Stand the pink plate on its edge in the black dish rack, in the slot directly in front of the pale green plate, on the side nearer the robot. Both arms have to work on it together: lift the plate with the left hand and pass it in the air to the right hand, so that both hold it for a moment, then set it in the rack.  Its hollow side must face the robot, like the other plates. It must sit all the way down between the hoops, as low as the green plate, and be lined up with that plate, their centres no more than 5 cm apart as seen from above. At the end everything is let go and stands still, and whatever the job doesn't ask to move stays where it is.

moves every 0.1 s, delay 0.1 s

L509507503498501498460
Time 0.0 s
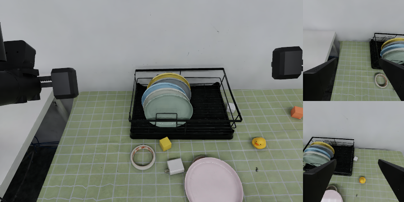C549 R580574346494563577600502506085 L434577338496566575600500505087

L518513507497503496460
L532522510495504493462
L541528511493505492484
L549533508491506492505
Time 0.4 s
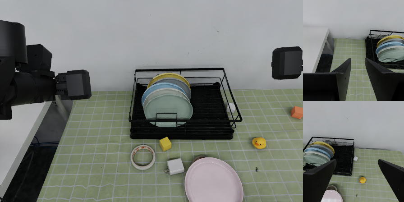C549 R580574346494563577600502506085 L443584341503570571600494502031

L551536505490506492500
L553537500490506492500
L552538497490505493500
L552536492490505494500
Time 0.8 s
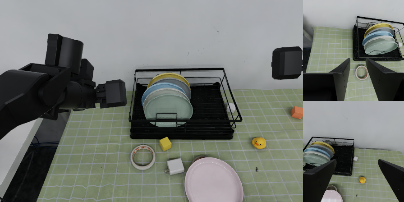C549 R580574346494563577600502506085 L461596343515577561599484496031

L552537488489505495500
L551537483489505496500
L548537480489504496500
L547537475489504497500
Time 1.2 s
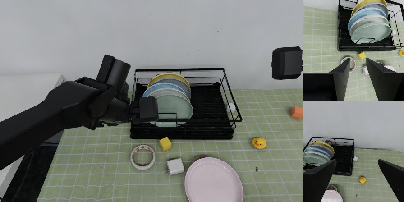C549 R580574346494563577600502506085 L484613336525585546597476492031

L544537472489504498500
L542537467490504499500
L540538465489503500500
L535537462489503501500
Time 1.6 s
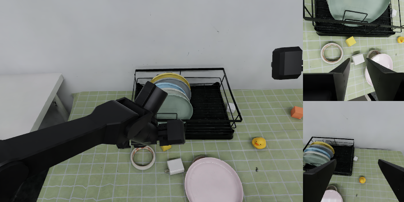C549 R580574346494563577600502506085 L500627326529590534596472491031

L533536459490503501500
L527532461492503502500
L522530464492503503500
L515521473494502502500
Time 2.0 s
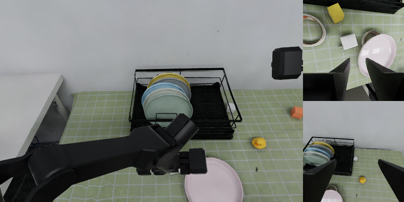C549 R580574346494563577600502506085 L514643308528594519596474490031

L510515479496501501500
L504507490
L501503497
hold
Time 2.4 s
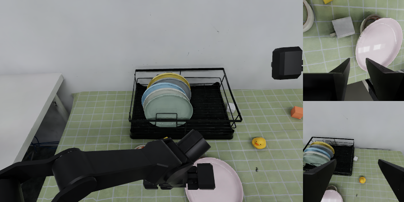C549 R580574346494563577600502506085 L517648301527595514596475491031

hold
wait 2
L502508501
L505516501501500500500
L506523503
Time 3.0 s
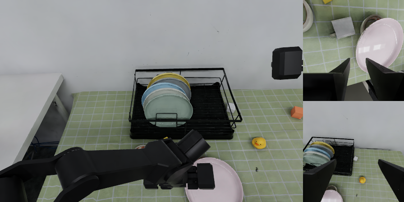C549 R580574346494563577600502506085 L518650302527595514596475490031

L507524504502500500500
L507521504
L505517503
L504510503
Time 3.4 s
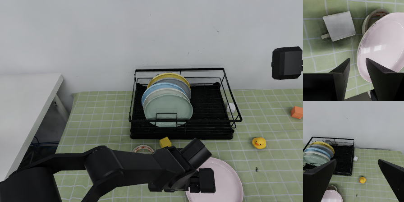C549 R580574346494563577600502506085 L520659303526595515596475489031

L502507502
L502503502
hold
hold
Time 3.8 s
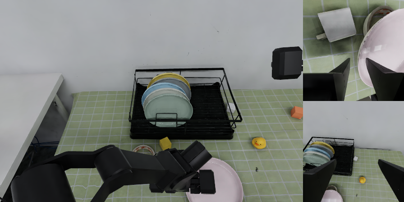C549 R580574346494563577600502506085 L521662303526595515596475489031

hold
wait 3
R500499500500500500460 L500499500500500500469
R500501500500500500460 L500499500500500500469
R500500500500500500463 L500500500500500500484
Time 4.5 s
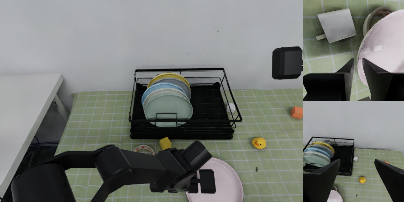C549 R580574346494563577600502506059 L521661303526595515596475489010

R500500500500500500484
R500500500500500500505
hold
hold
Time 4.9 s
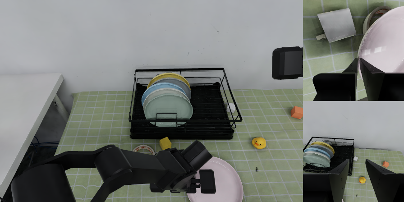C549 R580574346494563577600502506033 L521661303526595515596475489003

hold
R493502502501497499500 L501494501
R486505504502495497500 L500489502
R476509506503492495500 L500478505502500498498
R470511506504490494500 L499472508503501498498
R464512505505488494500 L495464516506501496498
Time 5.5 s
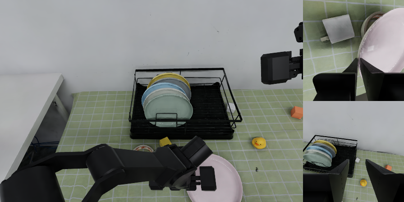C549 R573576348490561579599498514033 L521656304527595516596474490002

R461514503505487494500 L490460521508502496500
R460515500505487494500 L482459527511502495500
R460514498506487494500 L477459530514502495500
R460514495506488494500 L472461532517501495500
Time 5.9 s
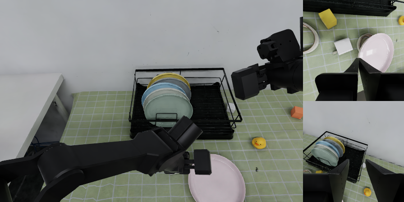C549 R557582349481556580594488531033 L516640314534590527594470484000

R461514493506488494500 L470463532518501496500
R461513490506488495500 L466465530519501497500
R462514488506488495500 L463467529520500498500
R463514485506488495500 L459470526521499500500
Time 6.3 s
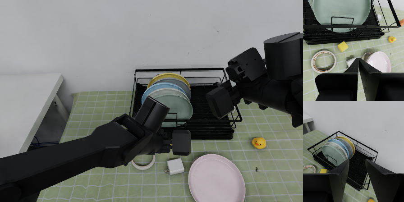C549 R543586346472552581587479544033 L506627325539580545592469476000

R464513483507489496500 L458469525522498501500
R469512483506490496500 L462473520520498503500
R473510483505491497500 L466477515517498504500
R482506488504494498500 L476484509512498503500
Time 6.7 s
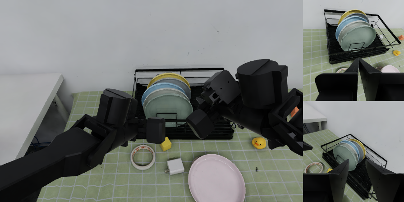C549 R527592339461546579577468556033 L488614336536562569593480470000

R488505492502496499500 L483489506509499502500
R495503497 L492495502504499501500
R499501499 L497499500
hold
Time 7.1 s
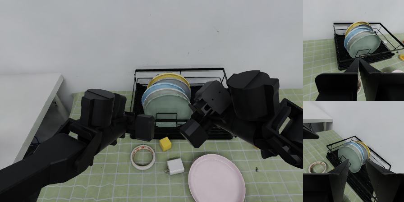C549 R522593336457545579573466559033 L482610338534556576594485469000

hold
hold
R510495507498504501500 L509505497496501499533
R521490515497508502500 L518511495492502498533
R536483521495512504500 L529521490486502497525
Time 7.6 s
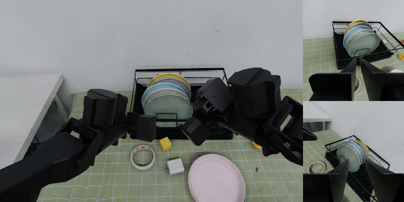C549 R525592338460546579575467557033 L484611337534558574594484469019

R544480523493514506500 L535526486482502497500
R550478521492515507500 L540532479479502498500
R551478517492516507500 L541534475478502499500
R546481511494514506500 L540534471478501501500
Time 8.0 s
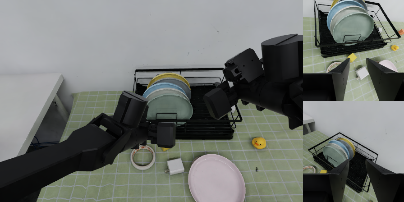C549 R543584347473551582588478543033 L498622331538574556592474473033

R540484507495512506500 L538534468479499503500
R529489504497509504500 L534534465479498505500
R520492501498506503500 L532534463480498506500
R509496500499503502500 L526529465483498507500
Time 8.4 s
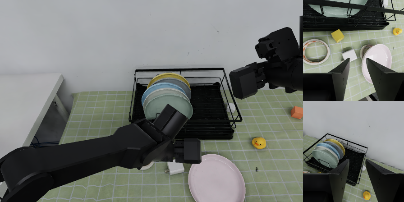C549 R558579349482554582595487530033 L513636317533588533594471482033

R504499500 L521527467485498507500
L514519474489498506500
L509514481493498504500
L504507491497499502500
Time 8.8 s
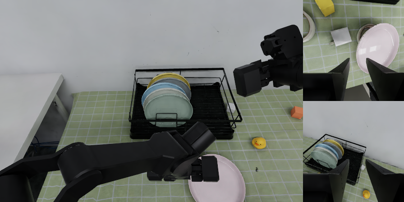C549 R560578349483554582595488528033 L520645305524596517597477490033

L501503497
hold
hold
hold
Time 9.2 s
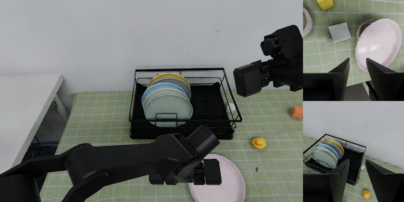C549 R560578349483554582595488528033 L521646304523596515597478491033

hold
L502508500
L504516502500500501500
L505523503
L506526504
L505522504
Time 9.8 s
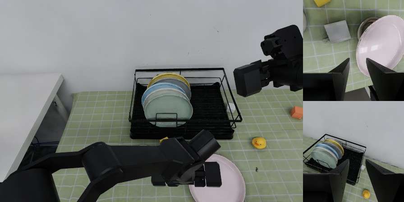C549 R560578349483554582595488528033 L522653305522596515597479490033

L504518503
L503511502
L502507502
L501503501
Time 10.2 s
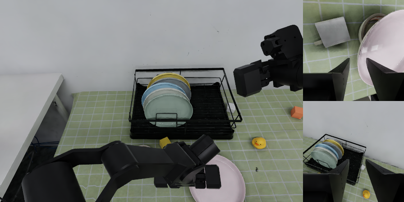C549 R560578349483554582595488528033 L524659306522596515597479491033

hold
hold
hold
L500500501501500500468
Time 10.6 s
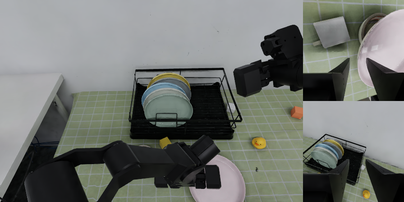C549 R560578349483554582595488528033 L524660306522596515597479491033

L500500500500500500468
L500500500500500500483
hold
hold
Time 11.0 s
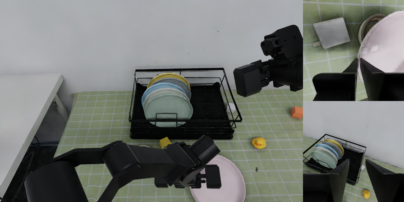C549 R560578349483554582595488528033 L524660306522596516597479490003

hold
L500498500
L500497500
L499494499
L499492499
L500490501
L501490500
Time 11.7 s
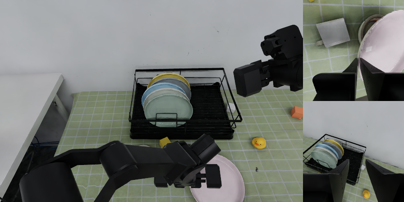C549 R560578349483554582595488528033 L524658306522596515597479490003

L501493500
L500498500
hold
hold
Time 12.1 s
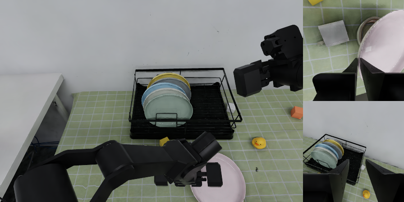C549 R560578349483554582595488528033 L524656306522596516597479490003

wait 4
L501496501
L501492501
L500486503501501499498
L498482505
R495501500500499499500 L494476510503501497498
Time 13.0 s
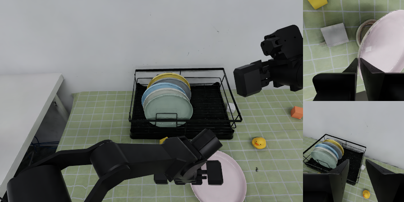C549 R560578349483554582595488528033 L524652307523596516597479490003

R490504500501497498500 L491473515505501496498
R483507499502494498500 L487469521508502494498
R479510498502493497500 L483468525510502493498
R476510496503493496500 L478469527512502493498
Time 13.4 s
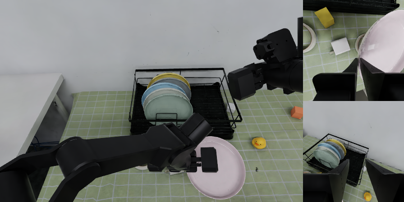C549 R555580349479553582593486533033 L520641314529593524595473486003

R474511495503493496500 L475471527513503493498
R474511495503492496500 L473473526515503494498
R474511494503492496500 L471473525516502495498
R475511492504492497500 L469475522517501496498
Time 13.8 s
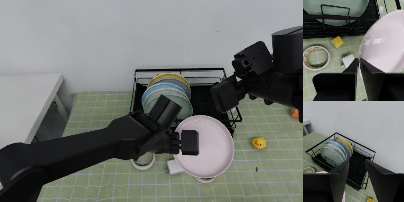C549 R544584347473551582588479542033 L510629325539584539592468477003

R475512491504492497500 L467475522518501497498
R475510490504492497500 L466476520519501498498
R476510489504493496500 L465477518519501499498
R476511487503493496500 L466479514517500501498
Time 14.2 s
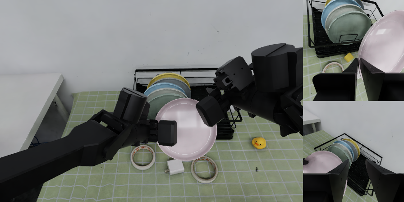C549 R534588343465548581582473551033 L496619333543570558590471468003

R477511487504492497500 L469481511516499502498
R480509488503493498500 L476487506513499502498
R483508489503494498500 L481489505510499501498
R489505492502496498500 L487492503507500501498
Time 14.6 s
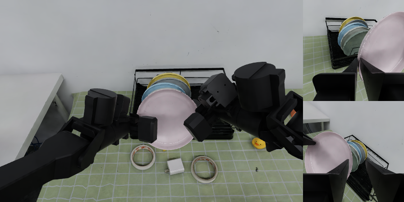C549 R525592338459546579575468558033 L485612337541557571591480464003

R492505494502497499500 L491495502505500501498
R497502498 L496498500
R499501499
hold
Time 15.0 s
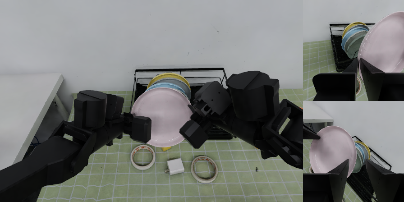C549 R522593335457545578572466560033 L482610338540553574591483463003

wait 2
R496506503500502500500
R494510506501504502500
R492512512501504501500
R490512515
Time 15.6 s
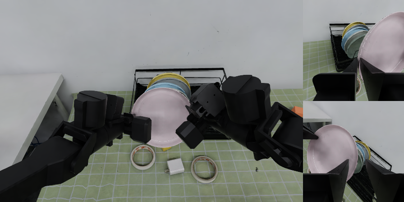C549 R520596337459544580574466557033 L482610338540553574591483463003

R492508515
R494506513501500501500
R495504508
R497503505
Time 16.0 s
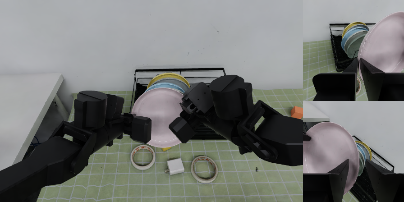C549 R518599343460543581576466556033 L482610338540553574591483463003

R498502502
hold
hold
hold
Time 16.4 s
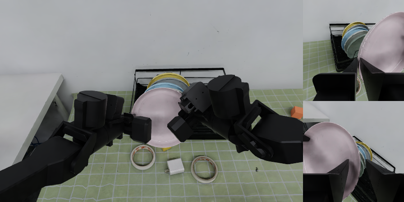C549 R517600343459543581576466556033 L482610338540553574591483463003

hold
R501499501500500500467
R503499502500501500467
R503499502500500500483
hold
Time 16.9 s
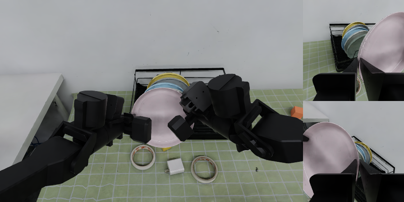C549 R517600344459543581576466556003 L482610338540553574591483463003

hold
hold
hold
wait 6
L500500500500500500531
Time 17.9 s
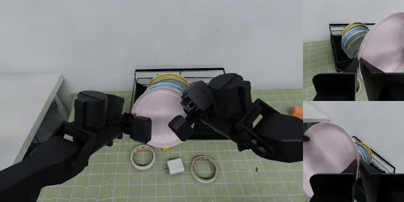C549 R517600344459543580575466557003 L482610338541553574591483462003

L499500500499500500531
L498498497499500500524
L496496495
R498498501502499499497 L490491491
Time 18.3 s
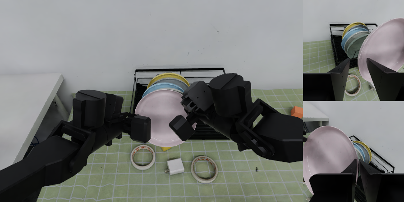C549 R518600344460543581575465556003 L482609338541553574591483463035

R498497501503499497497 L485488487500499500500
R497492504506497495497 L474486486500497501500
R497490505509496493497 L465485486499495502500
R496487508512494489497 L458487490499494503500
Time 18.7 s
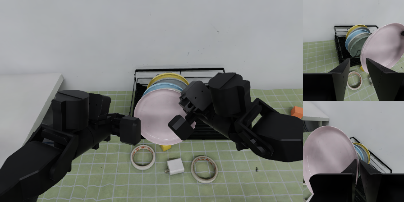C549 R517599345460541582573461556003 L476604333539553575592483465033

R496484509515494487497 L458489493499493503500
R495483510516494486497 L462491496499494502500
R496483511516495486497 L467492497499494502500
R497484513516495486497 L477495498499496501500
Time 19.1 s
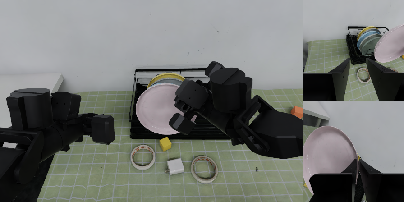C549 R515592348458532585557436552003 L457599330529555578596485475033

R497484513516496486497 L484498499499497501500
R497488517516496486497 L492499500
R497491520516497486497 L498499500
R500504518511498490497
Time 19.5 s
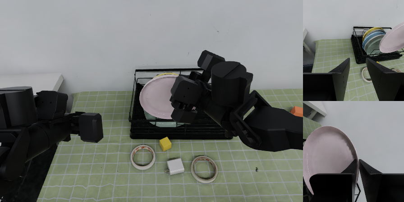C549 R514588355458521588539417539003 L451598330525556579597486479033

R500513513506499495497
R500515506
R500510502
R499504500
